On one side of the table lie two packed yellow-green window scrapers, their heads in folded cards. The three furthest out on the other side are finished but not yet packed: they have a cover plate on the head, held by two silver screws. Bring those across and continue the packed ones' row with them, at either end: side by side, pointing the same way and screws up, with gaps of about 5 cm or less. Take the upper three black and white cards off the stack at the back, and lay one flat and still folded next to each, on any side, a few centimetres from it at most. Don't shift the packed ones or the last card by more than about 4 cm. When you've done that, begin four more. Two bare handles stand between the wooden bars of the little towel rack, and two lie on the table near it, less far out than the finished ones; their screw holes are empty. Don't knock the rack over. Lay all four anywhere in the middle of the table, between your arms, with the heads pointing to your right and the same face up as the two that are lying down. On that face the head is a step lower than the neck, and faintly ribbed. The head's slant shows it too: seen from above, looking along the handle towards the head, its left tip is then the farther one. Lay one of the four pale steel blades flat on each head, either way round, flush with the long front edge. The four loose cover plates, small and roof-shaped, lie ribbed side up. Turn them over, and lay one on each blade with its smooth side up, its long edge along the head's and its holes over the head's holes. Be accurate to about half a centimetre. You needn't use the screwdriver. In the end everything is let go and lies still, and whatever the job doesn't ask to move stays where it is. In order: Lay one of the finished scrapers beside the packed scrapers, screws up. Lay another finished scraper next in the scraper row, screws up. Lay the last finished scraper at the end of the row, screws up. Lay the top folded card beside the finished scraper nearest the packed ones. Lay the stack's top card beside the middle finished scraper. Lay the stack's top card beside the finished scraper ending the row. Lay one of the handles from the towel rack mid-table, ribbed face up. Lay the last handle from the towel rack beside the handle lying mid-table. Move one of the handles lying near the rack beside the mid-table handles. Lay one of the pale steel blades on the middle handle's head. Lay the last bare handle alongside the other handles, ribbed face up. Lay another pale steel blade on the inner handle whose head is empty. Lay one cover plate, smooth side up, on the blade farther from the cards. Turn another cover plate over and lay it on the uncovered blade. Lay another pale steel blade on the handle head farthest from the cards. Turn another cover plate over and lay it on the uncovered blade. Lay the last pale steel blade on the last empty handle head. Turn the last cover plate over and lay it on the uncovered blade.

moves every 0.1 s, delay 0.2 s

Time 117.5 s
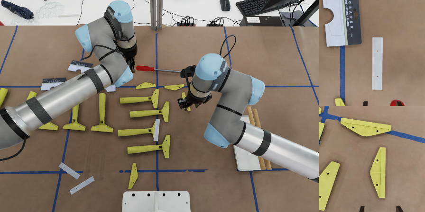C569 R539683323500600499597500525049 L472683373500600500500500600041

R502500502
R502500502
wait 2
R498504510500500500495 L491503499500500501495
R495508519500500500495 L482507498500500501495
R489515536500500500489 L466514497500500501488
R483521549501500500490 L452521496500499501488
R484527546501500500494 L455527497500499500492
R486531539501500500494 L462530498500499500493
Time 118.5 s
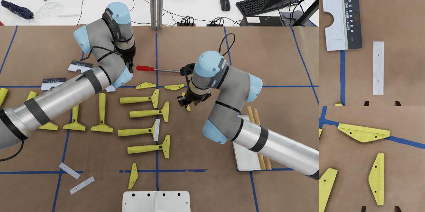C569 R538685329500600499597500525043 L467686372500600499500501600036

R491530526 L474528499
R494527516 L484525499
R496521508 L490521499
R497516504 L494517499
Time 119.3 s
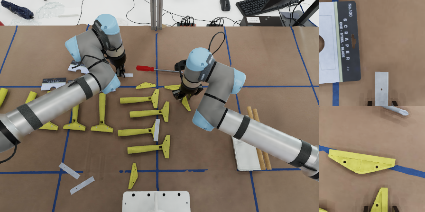C569 R535696339500600500597500524038 L457695372500600499500501600029

R497502498
R497501498
R498501498499499500463 L500500500500500500470
R498501498499499500463 L500500500500500500470
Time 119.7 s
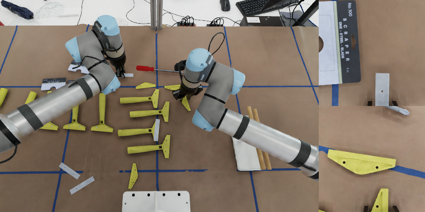C569 R535696339500600500597500524038 L458696372500600499500501600029

R498501498499499500463 L500500500500500500470
R498501498
R499501499500500500473 L500500500500500500481
R499501499500500500473 L500500500500500500482
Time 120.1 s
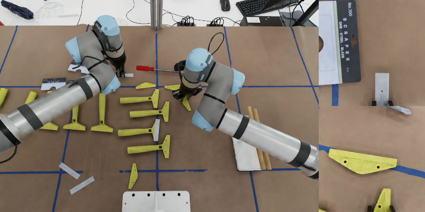C569 R535696339500600500597500525028 L458696372500600499500501600018

R499501499500500500473 L500500500500500500482
hold
R499489499 L500489500
R499478499 L500478500
R505458499 L505459497501492501490
R510441500 L508443495501483501490
R532440498 L527444484502469502490
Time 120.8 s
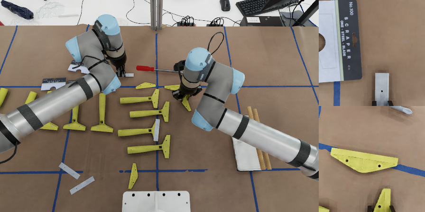C569 R534693338500600499597500525028 L459693371500600499500501600018

R552443496 L546450472503459503490
R573447494 L565464461503450504490
R588449493 L580477451504445504490
R594450492 L590486446505442504490
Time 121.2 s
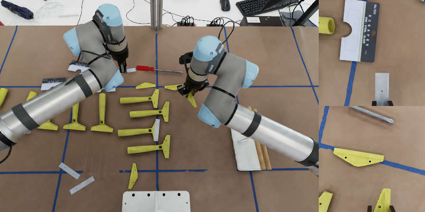C569 R541681338500600499597500525028 L464682368498600501478499598018

R597451492 L594492444506441503490
R584457492 L596497443507440503490
R571464493 L597500442507440503490
R549475495 L595504443508441502490
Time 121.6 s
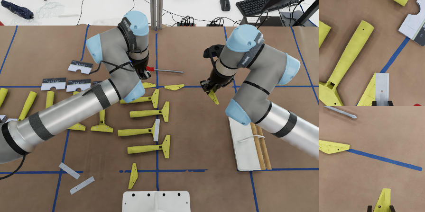C569 R562669337500600499597500525028 L484678356494600502436494577018

R530484497 L591508445508443502490
R516491499 L578509453507451502490
R508495499 L564509461506459501490
R504497500 L544507473504472501490
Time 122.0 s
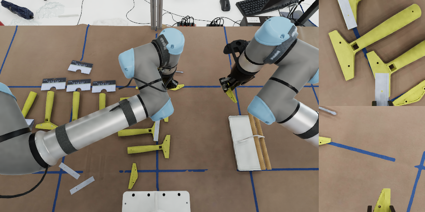C569 R576662336500600499597500525028 L510679342489599505406488532018

R502498500 L527504483503483501490
L515502491501491500490
L507500496501496500490
L503500498
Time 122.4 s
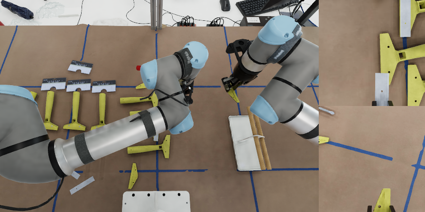C569 R577662335500600499597500525028 L520681335487599506401487509018

hold
hold
hold
hold
